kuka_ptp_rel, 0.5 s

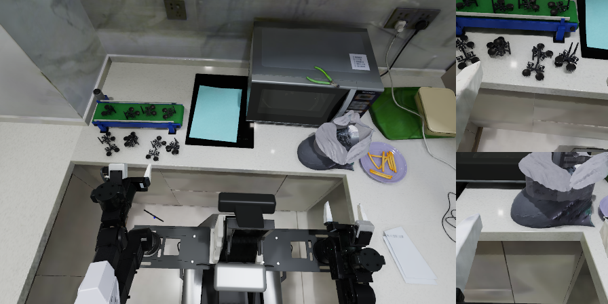R joints 1 0 -1 3 -3 2, 117 -329 193, 100 -3 -3, -3 -100 -3, 101. L joints 11 52 -12 -18 -9 1, 208 353 230, 95 4 -32, 4 -100 -2, 101. Camera -105 49 970, 46 0 -89, 3 -100 2

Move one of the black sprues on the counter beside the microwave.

L: PTP_REL {A1 8.80, A2 20.76, A3 -5.16, A4 -7.05, A5 -6.95, A6 4.99}
